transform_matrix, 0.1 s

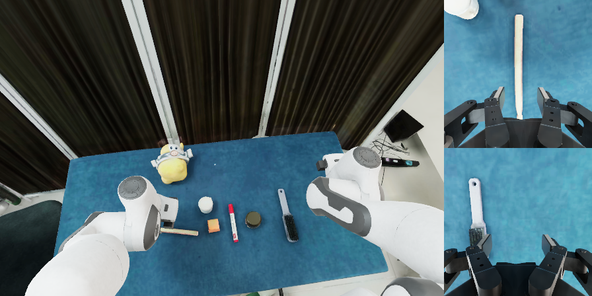R 382 -368 135, 2 4 -100, 6 -100 -4, 68. L 340 201 115, -1 0 -100, -99 17 1, 44. Camera 66 -2 1110, 49 -3 -87, -7 -100 -1
right matrix: 0.998 0.058 0.020 0.382 0.057 -0.997 0.042 -0.368 0.022 -0.041 -0.999 0.135; gripper: 0.068
left matrix: -0.167 -0.986 -0.014 0.340 -0.986 0.167 -0.004 0.201 0.006 0.013 -1.000 0.115; gripper: 0.044

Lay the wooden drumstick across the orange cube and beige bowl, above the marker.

right matrix: 0.998 0.057 -0.003 0.388 0.057 -0.998 -0.003 -0.392 -0.003 0.003 -1.000 0.134
left matrix: -0.145 -0.989 0.000 0.340 -0.989 0.145 -0.003 0.193 0.002 0.000 -1.000 0.106; gripper: 0.045
